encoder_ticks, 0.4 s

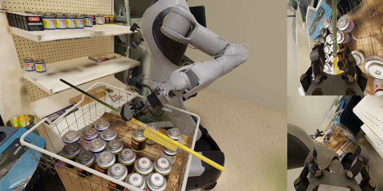R joints 19 79 -23 -135 45 -50 76, 132 -294 -71, 61 77 -20, 46 -55 -70, 115. L joints 146 -76 -135 -128 105 -35 7, 223 458 -236, 80 -3 -61, -49 -62 -61, 61. Camera 263 1015 156, -16 -87 -46, -99 14 7
2264,2944,1781,514,2559,1482,2908,115,3711,1188,512,595,3245,1654,2123,61

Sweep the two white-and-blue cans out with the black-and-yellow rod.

2264,2944,1781,514,2559,1482,2908,115,3676,1207,538,614,3250,1657,2101,61
